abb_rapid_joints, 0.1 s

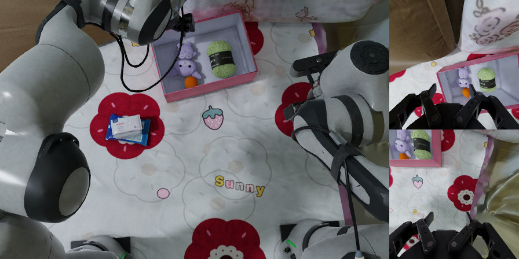R joints 9 -31 -6 -161 -4 129 -4, 343 -285 199, 0 0 -100, 18 -98 0, 89. L joints 2 23 -26 -106 15 131 -27, 611 65 168, 10 -1 -100, -8 -100 1, 89. Camera 113 26 1111, 22 -2 -97, -7 -100 0
T_ROB_R: MoveAbsJ [9.1,-30.9,-6.2,-160.7,-3.9,129.1,-4.1], vmax, fine, tool0;
T_ROB_R: g_MoveTo 89.1;
T_ROB_L: MoveAbsJ [1.9,22.9,-26.1,-106.1,15.1,130.6,-27.5], vmax, fine, tool0;
T_ROB_L: g_MoveTo 89.3;

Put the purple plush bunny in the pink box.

Stop;
